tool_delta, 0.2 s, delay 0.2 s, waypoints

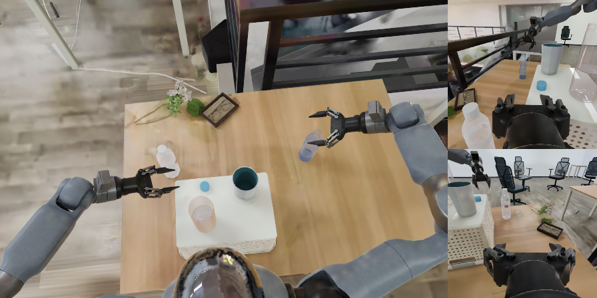R 275 999 525, -84 53 14, 14 -4 99, 98. L -178 1003 352, 88 39 28, 31 0 -95, 59. Camera 1250, -2 91 41, 100 2 0

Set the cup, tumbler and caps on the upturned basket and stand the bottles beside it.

R529491553502500499501 L498472484504501497501
